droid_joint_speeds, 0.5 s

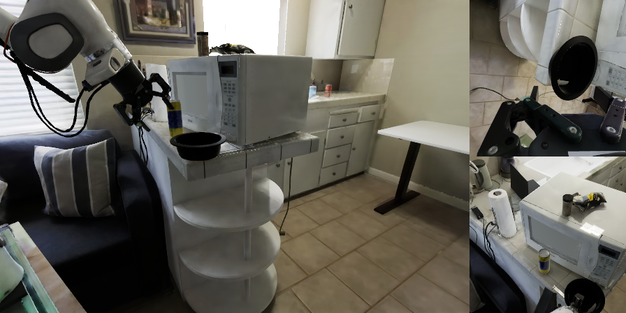R joints -11 -41 4 -166 5 158 86, 431 -63 136, 55 -7 -84, 83 -12 55, 88. Camera 59 -628 271, 73 58 -36, 62 -78 -1

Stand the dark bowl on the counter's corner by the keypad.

[0.00, 0.00, 0.00, 0.00, 0.00, 0.00, -0.01, 0.00]
